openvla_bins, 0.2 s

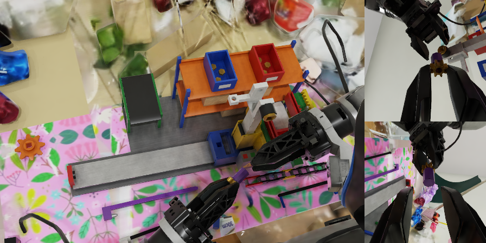R 107 58 582, -87 48 4, -22 -33 -92, 29. L 64 89 577, 73 -68 10, -30 -18 94, 17. Camera 715, 10 -45 -89

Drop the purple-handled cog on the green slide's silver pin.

125 129 128 128 128 128 89 128 128 128 128 128 128 8
